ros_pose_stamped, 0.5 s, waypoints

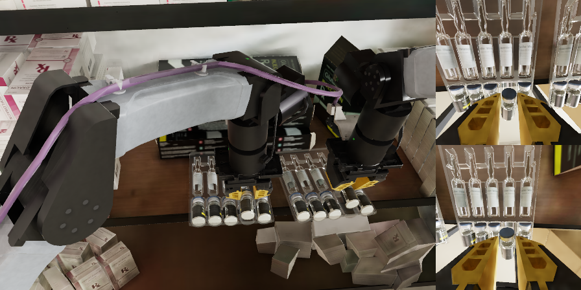R 299 -250 71, 8 4 -100, 4 -100 -3, 22. L 302 -76 60, 5 -6 -100, -4 -100 5, 20. Camera -86 6 569, 70 -6 -71, -8 -100 0
right_pose: {position: {x: 0.2988, y: -0.2498, z: 0.0711}, orientation: {x: -0.999, y: -0.021, z: -0.039, w: 0.018}}
right_gripper: {position: 0.0215}
left_pose: {position: {x: 0.3020, y: -0.0757, z: 0.0596}, orientation: {x: 0.999, y: -0.019, z: 0.026, w: 0.027}}
left_gripper: {position: 0.0205}

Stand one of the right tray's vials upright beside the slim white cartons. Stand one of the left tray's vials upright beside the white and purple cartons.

right_pose: {position: {x: 0.3032, y: -0.2511, z: 0.0836}, orientation: {x: -0.997, y: -0.017, z: -0.078, w: 0.016}}
right_gripper: {position: 0.0108}
left_pose: {position: {x: 0.3132, y: -0.0796, z: 0.0846}, orientation: {x: 0.996, y: -0.006, z: 0.076, w: 0.049}}
left_gripper: {position: 0.0095}
